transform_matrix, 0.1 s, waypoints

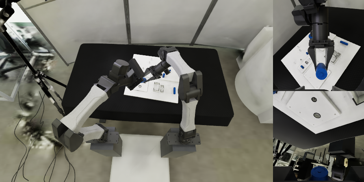R 324 -2 173, -23 67 -70, -81 -53 -25, 29. L 274 52 248, 57 -60 -57, -81 -53 -26, 55. Camera -175 28 955, 47 2 -88, 2 -100 -1
right matrix: 0.542 -0.808 -0.231 0.324 -0.509 -0.534 0.675 -0.002 -0.669 -0.248 -0.701 0.173; gripper: 0.029
left matrix: 0.145 -0.810 0.568 0.274 -0.604 -0.527 -0.598 0.052 0.783 -0.256 -0.566 0.248; gripper: 0.055

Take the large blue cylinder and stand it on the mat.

right matrix: 0.532 -0.820 -0.211 0.323 -0.487 -0.501 0.716 0.007 -0.692 -0.278 -0.666 0.192; gripper: 0.000
left matrix: 0.139 -0.808 0.572 0.275 -0.602 -0.528 -0.599 0.052 0.786 -0.261 -0.560 0.248; gripper: 0.056
